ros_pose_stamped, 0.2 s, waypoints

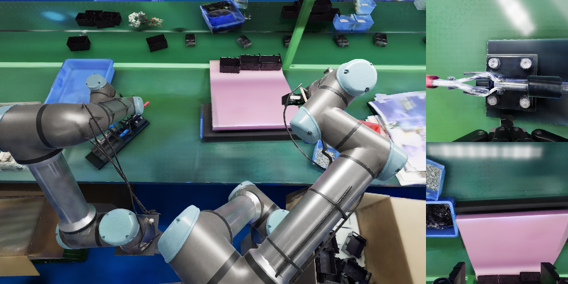R 375 -333 424, 48 3 -88, -1 100 3, 87. L 611 419 38, 18 -13 -97, -80 56 -22, 0. Camera -122 -46 1039, 49 1 -87, 1 -100 0
right_pose: {position: {x: 0.3749, y: -0.3326, z: 0.4241}, orientation: {x: 0.000, y: 0.969, z: 0.016, w: 0.248}}
right_gripper: {position: 0.0871}
left_pose: {position: {x: 0.6114, y: 0.4188, z: 0.0381}, orientation: {x: -0.457, y: 0.882, z: -0.099, w: 0.053}}
left_gripper: {position: 0.0004}

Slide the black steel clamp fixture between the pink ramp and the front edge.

left_pose: {position: {x: 0.6072, y: 0.4102, z: 0.0394}, orientation: {x: -0.458, y: 0.882, z: -0.098, w: 0.049}}
